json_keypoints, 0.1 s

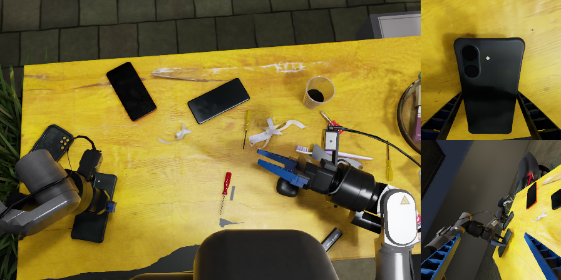R 309 -87 192, 35 94 5, 41 -11 -91, 101. L 223 317 29, 0 0 -100, -15 -99 0, 82. Camera 137 26 1005, 25 0 -97, 0 -100 0
{"right": {"points": [267.3, -199.0, 186.0, 284.2, -80.2, 246.5, 333.8, -93.0, 136.8]}, "left": {"points": [223.3, 316.9, 149.0, 215.2, 266.6, 28.9, 230.8, 367.7, 29.0]}}

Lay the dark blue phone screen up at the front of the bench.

{"right": {"points": [267.3, -199.1, 186.0, 284.2, -80.2, 246.5, 333.8, -93.1, 136.8]}, "left": {"points": [230.5, 308.5, 174.8, 228.8, 263.5, 59.4, 238.3, 323.7, 52.2]}}
